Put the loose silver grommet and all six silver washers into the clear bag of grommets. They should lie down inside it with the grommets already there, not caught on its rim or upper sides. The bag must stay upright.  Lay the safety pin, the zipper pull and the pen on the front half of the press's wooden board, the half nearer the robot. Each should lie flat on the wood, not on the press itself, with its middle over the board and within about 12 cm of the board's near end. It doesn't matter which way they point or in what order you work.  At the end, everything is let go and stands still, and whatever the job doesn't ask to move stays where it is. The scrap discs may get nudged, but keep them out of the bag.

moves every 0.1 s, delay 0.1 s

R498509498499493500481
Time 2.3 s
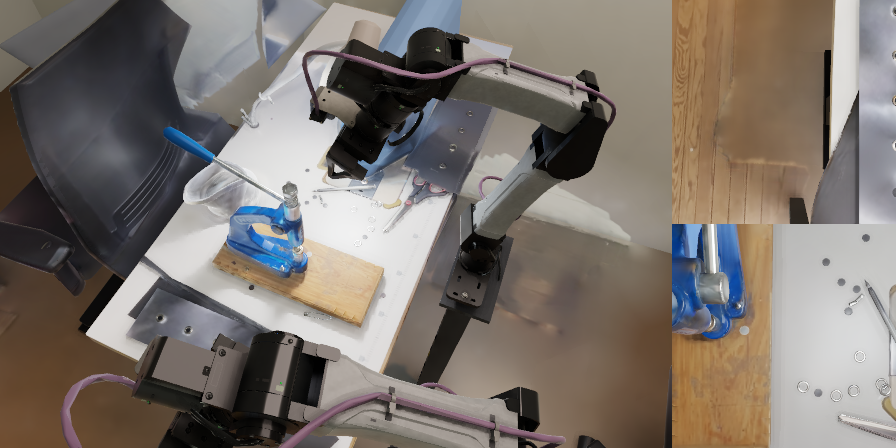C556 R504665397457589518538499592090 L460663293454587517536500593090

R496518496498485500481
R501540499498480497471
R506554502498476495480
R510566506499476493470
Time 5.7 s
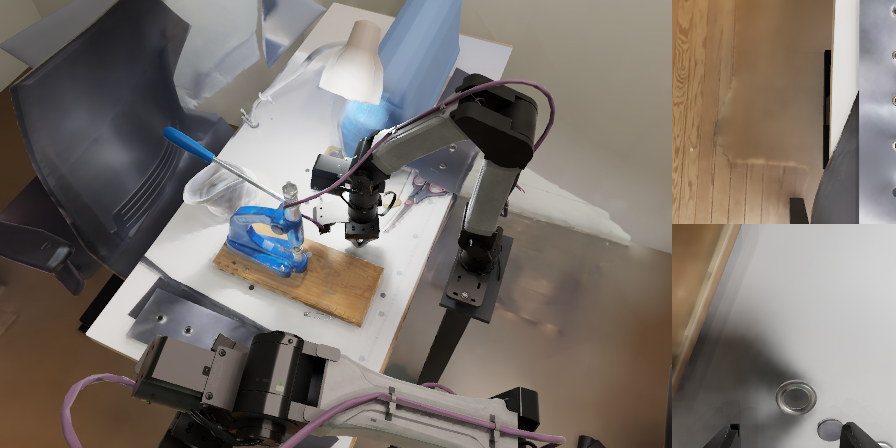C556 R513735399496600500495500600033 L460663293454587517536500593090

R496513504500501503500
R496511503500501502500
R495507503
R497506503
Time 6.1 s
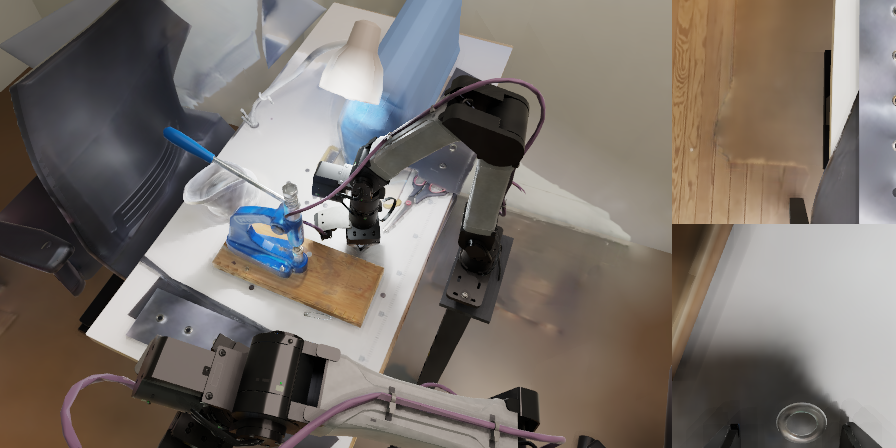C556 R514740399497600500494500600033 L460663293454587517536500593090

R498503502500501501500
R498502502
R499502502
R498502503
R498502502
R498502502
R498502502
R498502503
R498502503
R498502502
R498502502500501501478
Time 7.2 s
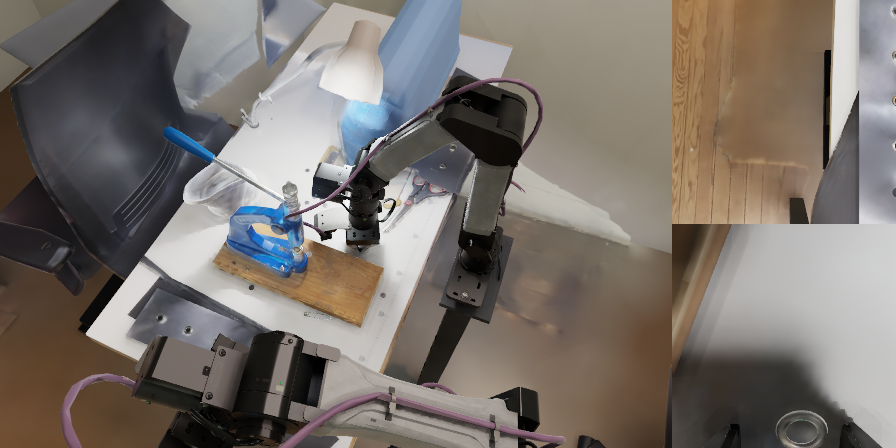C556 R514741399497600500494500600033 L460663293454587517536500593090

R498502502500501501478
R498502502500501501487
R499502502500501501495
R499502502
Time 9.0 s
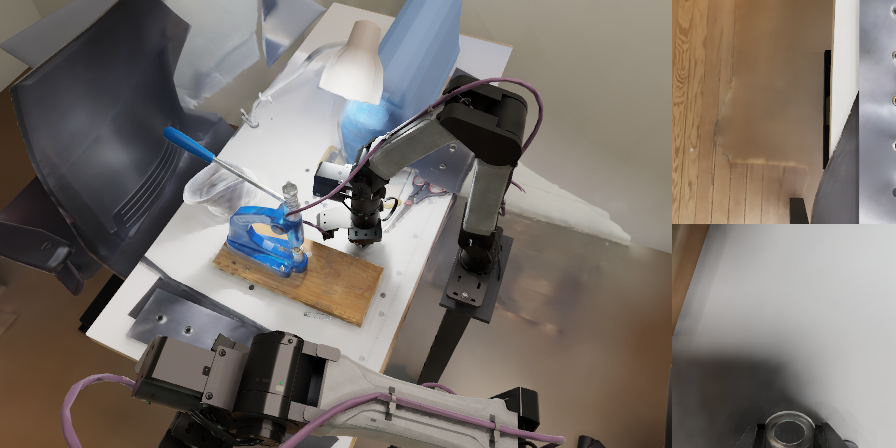C556 R516740400500600499497501600016 L460663293454587517536500593090

R455446536507521519500
R445446538507522521500
R442448536507522520500
R439450530506519518500
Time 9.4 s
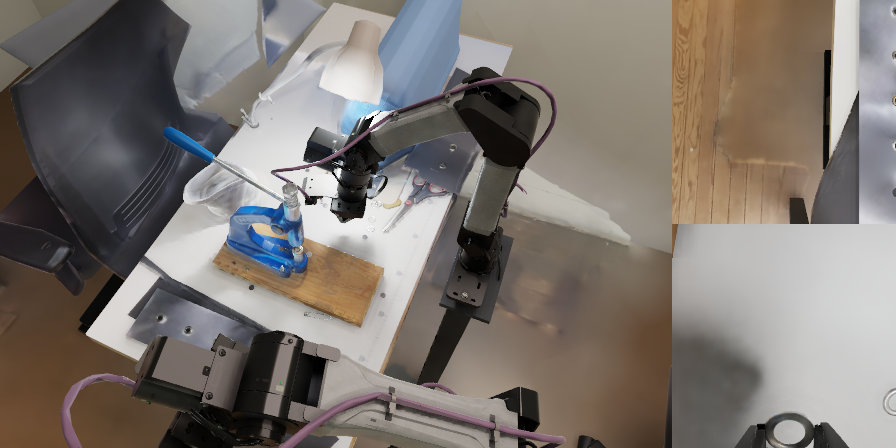C556 R503726410484598505515497599016 L460663293454587517536500593090

R437454526504516516500
R437458523503514514500
R437459521502512513500
R436459519501510513500
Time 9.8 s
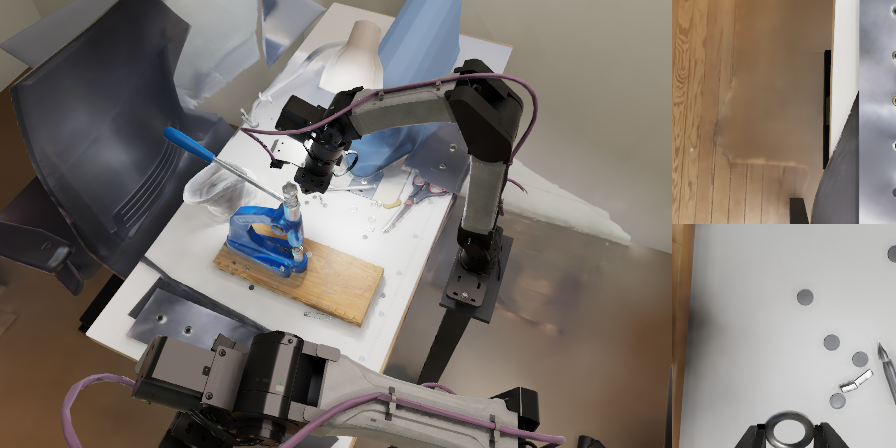C556 R483714419470594513530496595016 L460663293454587517536500593090

R434458517501508514500
R442463514501507513500
R450467511501505511500
R464474507501504508500
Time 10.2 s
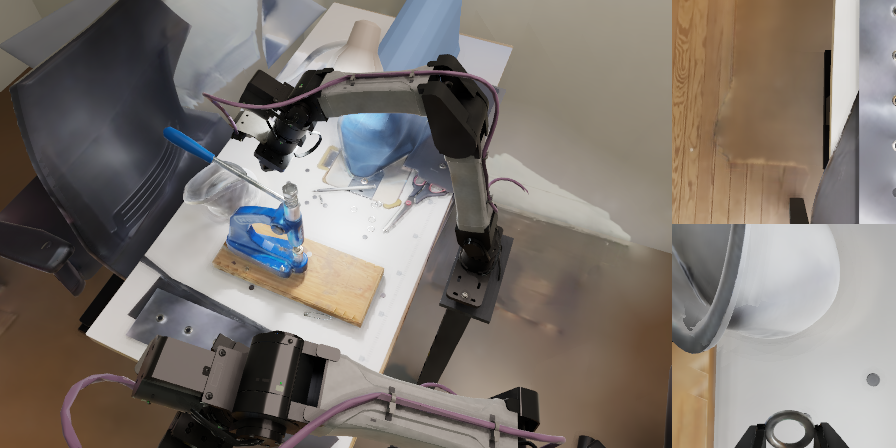C556 R465705425460590517537499593016 L460663293454587517536500593090

R473479505501502507500
R484484502501502505500
R490487500501501504500
R492488499501501503500
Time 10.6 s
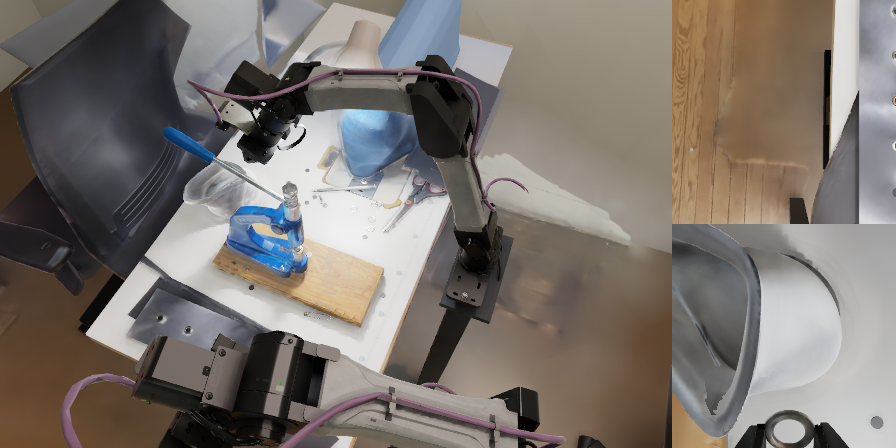C556 R457701427456588518539500592016 L460663293454587517536500593090

R492488499502500504500
R492488499502500504500
R492488500502500504500
R492488501502501504500
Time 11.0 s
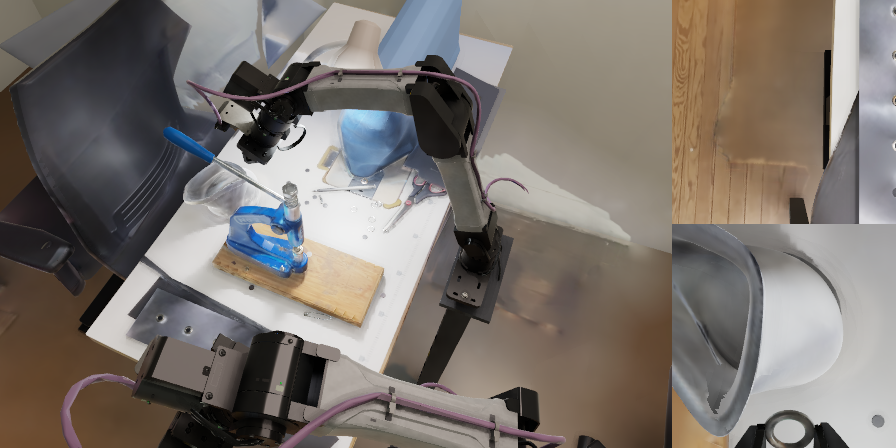C556 R457701426456588518539500592016 L460663293454587517536500593090

R493490501501501503500
R496493501
R498498501
hold
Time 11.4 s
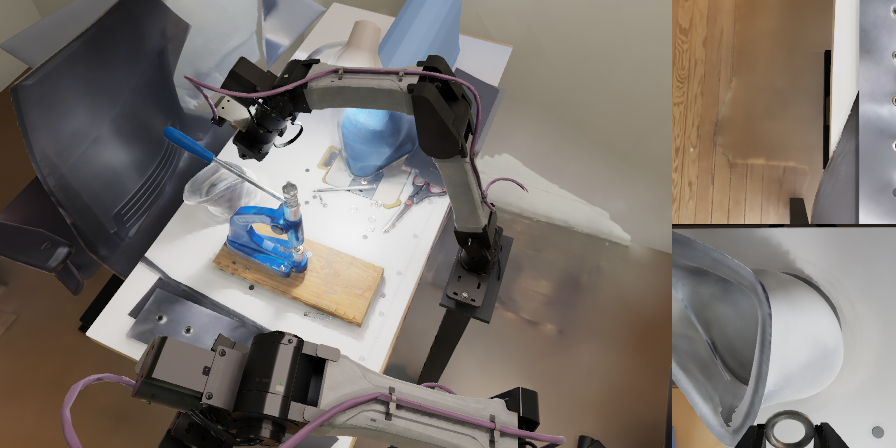C556 R455697427454586520539500592016 L460663293454587517536500593090

hold
hold
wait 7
R498500490489498501500
R496500480477496502500
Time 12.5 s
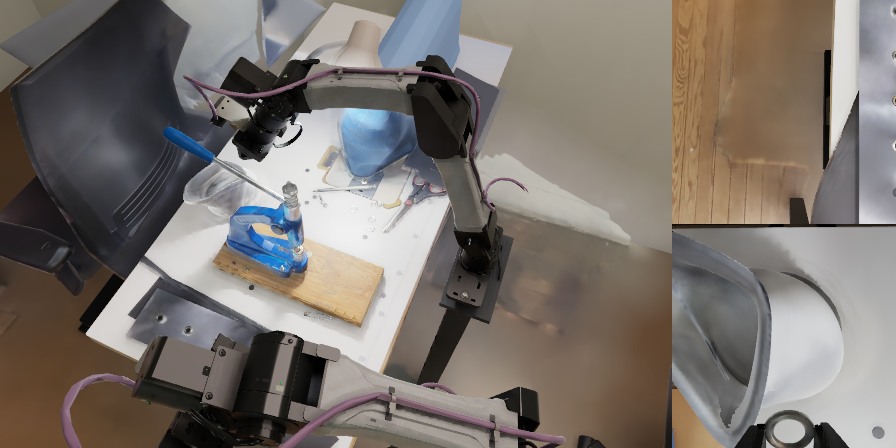C556 R455698427454587519539500592016 L460663293454587517536500593090

R487494479465496504500
R482489482458497505500
R477490491460499504500
R477494492463500503500
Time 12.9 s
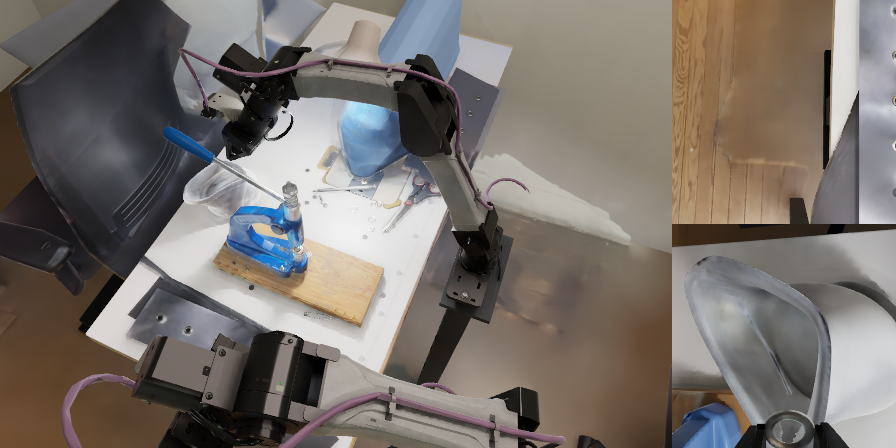C556 R448696425448585495537527589016 L460663293454587517536500593090

R479507489473500500500
R481517488482500497500
R486523486490499496500
R488524486495499496500
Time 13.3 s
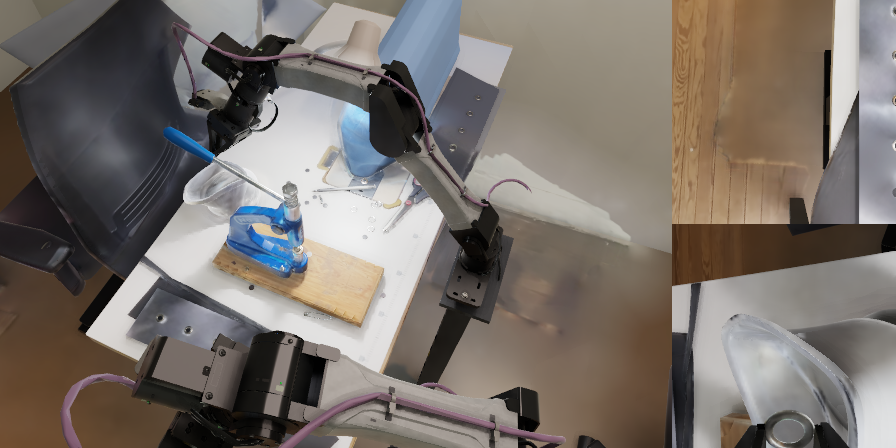C556 R439698427446581479539547580016 L460663293454587517536500593090

R493522485496498497500
R495518487498498498500
R497516491
R501517493498499497500
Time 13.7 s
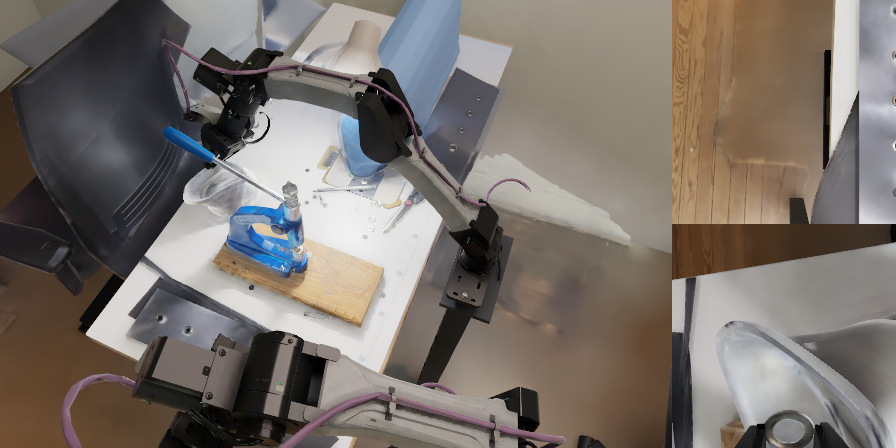C556 R437704424448582476539548579016 L460663293454587517536500593090

R502513494498499497500
R502508495498499498500
R502506495
R502505495
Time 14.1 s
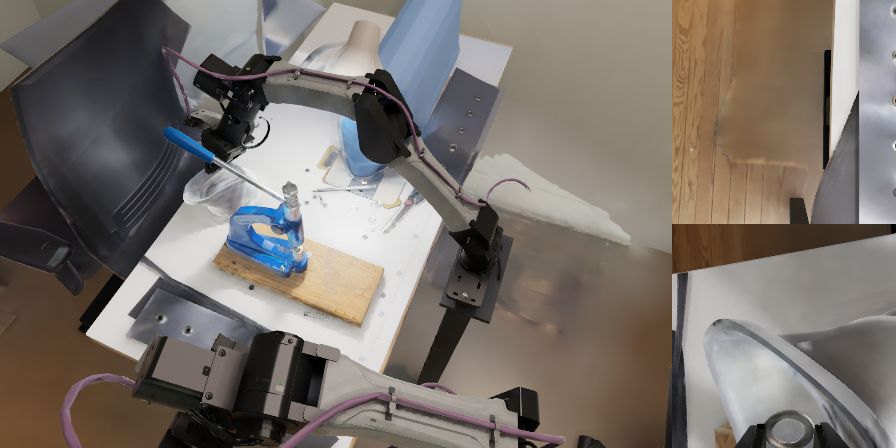C556 R437707423450583475540548578016 L460663293454587517536500593090

R502505495
R502505495
R502505495
R502504495
R501503497
R501501498
hold
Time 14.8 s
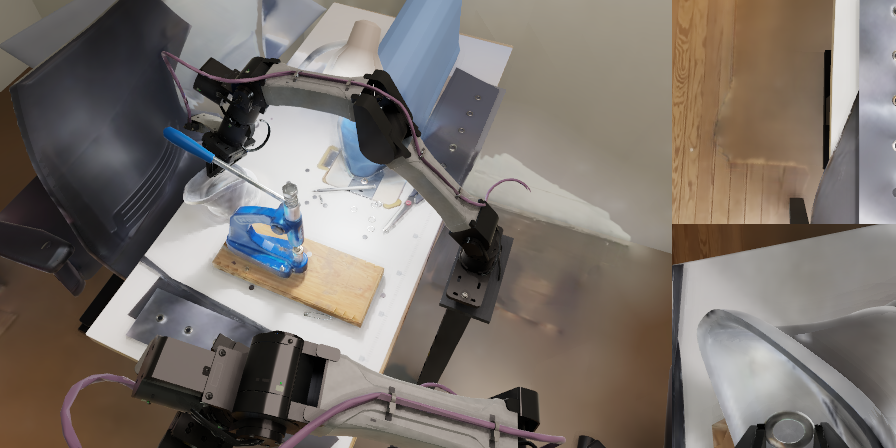C556 R437709422451583474540548578016 L460663293454587517536500593090

hold
R499498500
R499498500
R499498500
